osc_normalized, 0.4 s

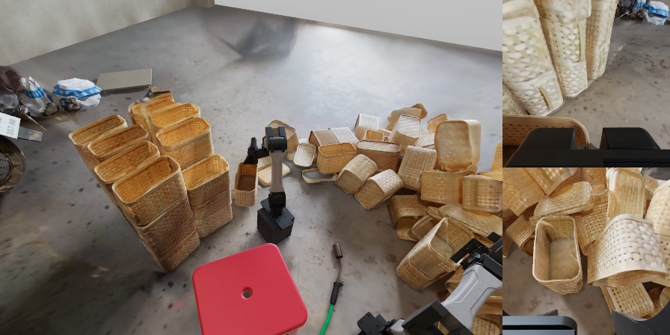R 331 -327 417, 73 1 -69, 2 -100 1, 74. L 59 736 192, -75 53 -38, 58 82 1, 3. Camera -490 -203 1273, 37 59 -72, 85 -53 0

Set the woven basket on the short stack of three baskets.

[0.000, 0.000, 0.000, 0.000, 0.000, 0.000, -1.00, 0.096, -0.131, 0.398, 0.005, 0.018, -0.191, 1.00]
